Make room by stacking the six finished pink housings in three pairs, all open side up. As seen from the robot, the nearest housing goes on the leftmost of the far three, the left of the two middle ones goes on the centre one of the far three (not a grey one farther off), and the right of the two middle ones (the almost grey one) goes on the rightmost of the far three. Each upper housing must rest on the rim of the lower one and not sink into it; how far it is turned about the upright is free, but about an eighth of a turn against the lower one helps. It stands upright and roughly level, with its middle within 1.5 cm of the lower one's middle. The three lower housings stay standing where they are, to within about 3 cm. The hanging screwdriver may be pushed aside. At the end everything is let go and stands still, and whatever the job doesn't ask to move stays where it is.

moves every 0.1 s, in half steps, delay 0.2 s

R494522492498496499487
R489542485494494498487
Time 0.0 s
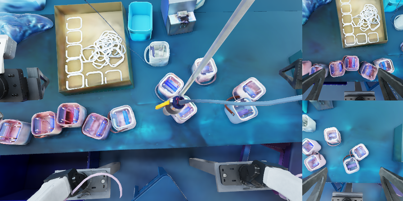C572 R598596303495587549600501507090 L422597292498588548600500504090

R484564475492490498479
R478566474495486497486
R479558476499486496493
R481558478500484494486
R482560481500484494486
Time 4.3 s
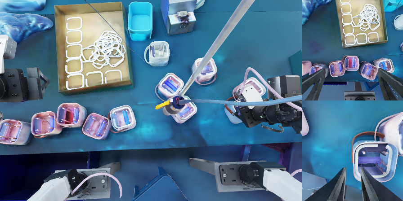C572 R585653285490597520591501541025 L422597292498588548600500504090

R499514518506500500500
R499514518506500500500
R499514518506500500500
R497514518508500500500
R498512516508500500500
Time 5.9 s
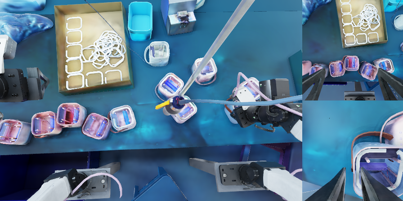C572 R585658287490597522591500542025 L422597292498588548600500504090

R501498502
R499498502
R499496502
R499496502
R501496502
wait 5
R499500498499500502475
R499500498499500502475
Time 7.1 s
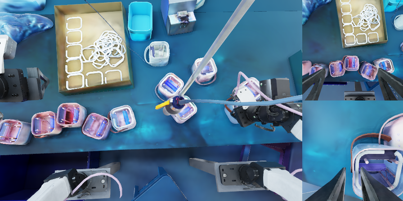C572 R585658288490597522591500542025 L422597292498588548600500504090

R499500498499500502492
hold
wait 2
R497480497
R493460494499502502499
R484424483500508500499
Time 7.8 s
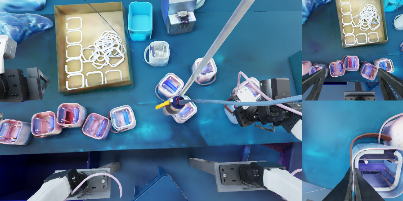C572 R585658288490597522591500542002 L422597292498588548600500504090

R475396477502514499499
R471386468501522498499
R478392459497532497499
R502418476491540496499
R521440497491546496499
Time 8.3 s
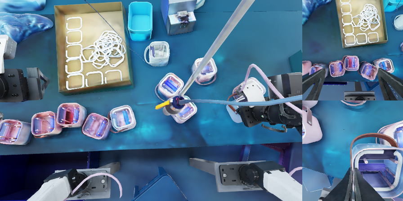C572 R579638286488596527593501537002 L422597292498588548600500504090

R546466531491548494499
R559484552494546492499
R561494561498540493499
R544494547502526494499
R536492544503520495499
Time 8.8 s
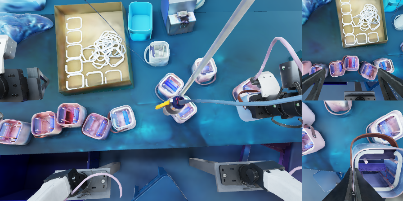C572 R584631290495597522599503510002 L422597292498588548600500504090

R532492545506516493499
R533496550506516493499
R532498545506514493499
R529496541508514494499
R525494538508512494499
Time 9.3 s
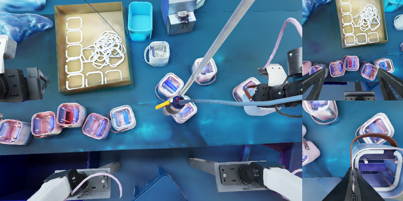C572 R589631296498598521600502500002 L422597292498588548600500504090

R522494535508510494499
R522494533506510493499
R522494533506510493499
R522494533506510493499
R520496528506506493499
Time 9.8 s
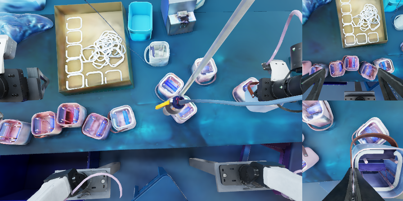C572 R592631300499598522600502494002 L422597292498588548600500504090

R517496523506504493499
R514496518506504493499
R512494518506504493499
R512494518506502493499
R512494518506502493499
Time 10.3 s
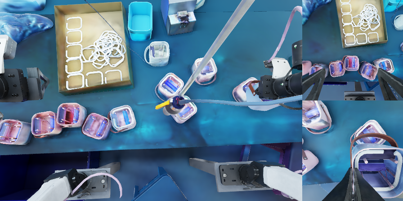C572 R593631301499598522600503492002 L422597292498588548600500504090

R511496515506502493499
R508498510
R505500505
hold
hold
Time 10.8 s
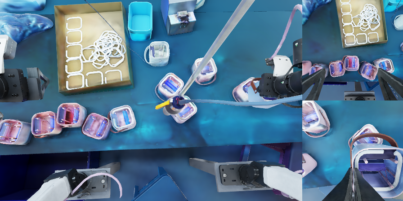C572 R594630303503597524600500491002 L422597292498588548600500504090

hold
hold
R505504528
R511508554500504500499
R511508552
R510516548
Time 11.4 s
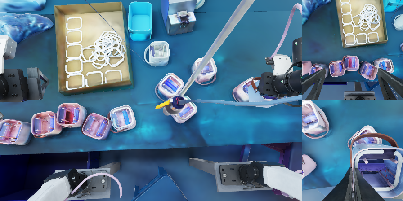C572 R595631306503597523600499490002 L422597292498588548600500504090

R509520537
R509524537
R505516528
R502514515
R501514504502500501499
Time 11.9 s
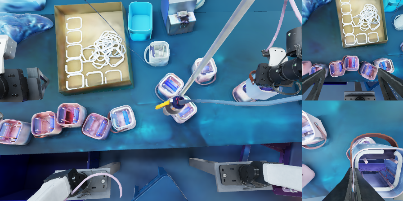C572 R596636314504597523599499489002 L422597292498588548600500504090

R502520499
R502526492
R502530486
R500532485
R499530489
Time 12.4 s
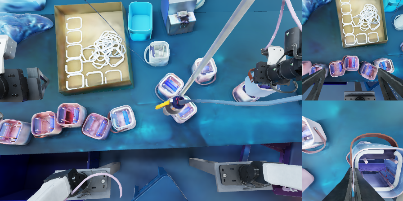C572 R597637316504597525599499488002 L422597292498588548600500504090

R501528490
R500522492
R501520490
R499520487496500501523
R499520487496500501523
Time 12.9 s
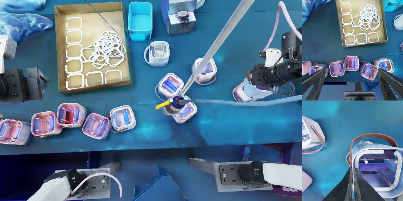C572 R597639316504596526599499488002 L422597292498588548600500504090

R500518485494500500516
R498520483494500500500
R499520481491500502500
R498516483493500502500
R499508489
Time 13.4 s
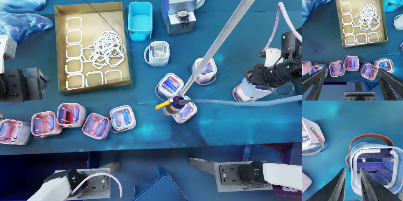C572 R597641316504597526599499488024 L422597292498588548600500504090

R498506491
R497504495
R497502495
R497500497
hold
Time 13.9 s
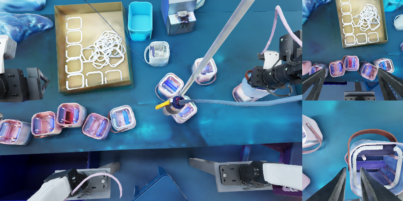C572 R597642315504597524599499488024 L422597292498588548600500504090

hold
hold
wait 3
R500456500
R500412500
R474406495502490499500
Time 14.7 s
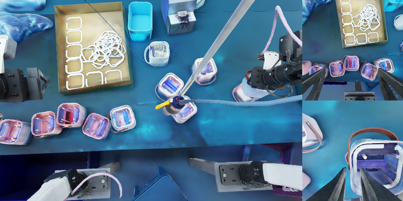C572 R597642314504597523599499488024 L422597292498588548600500504090

R448424486504478499500
R423470461498470499500
R413492455496466499500
R416502459500466500500
R416510464500466500500
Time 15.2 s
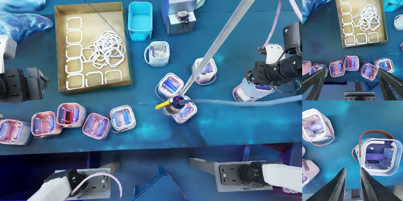C572 R586631311500597523600499502024 L422597292498588548600500504090

R419512471504466501500
R417514476506466500500
R441506489508476500500
R440508493510476503500
R436512494510474503500
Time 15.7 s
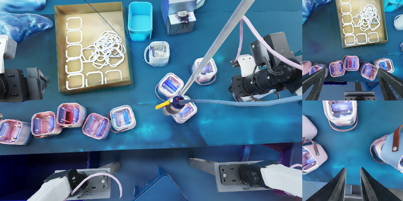C572 R571635303496598519598499522024 L422597292498588548600500504090

R423520488510468503500
R439510495510474503500
R440516499510476503500
R438522500508474502500
R429530494506470502500
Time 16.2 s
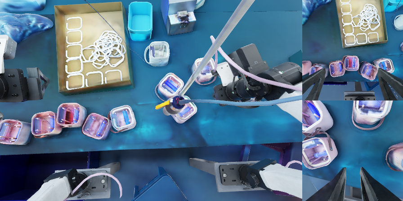C572 R560639300492598520593500536024 L422597292498588548600500504090

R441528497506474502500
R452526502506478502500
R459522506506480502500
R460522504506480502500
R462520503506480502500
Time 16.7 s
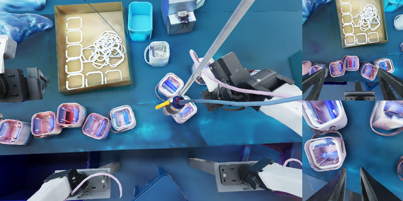C572 R550645298489597519587500549024 L422597292498588548600500504090

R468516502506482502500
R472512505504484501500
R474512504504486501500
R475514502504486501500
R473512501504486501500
